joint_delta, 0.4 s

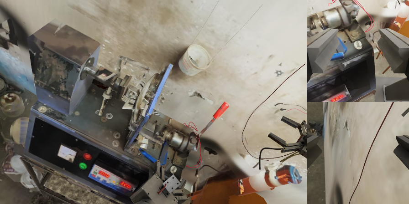R joints 14 -80 -70 -124 31 -15 -18, 250 -475 133, 92 0 -38, 14 -94 32, 82. L joints 20 58 -12 -101 -82 38 10, 369 15 149, 2 -79 -62, -100 -3 0, 49. Camera 421 314 745, 22 -54 -81, -61 -72 31

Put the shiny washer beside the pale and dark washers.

done
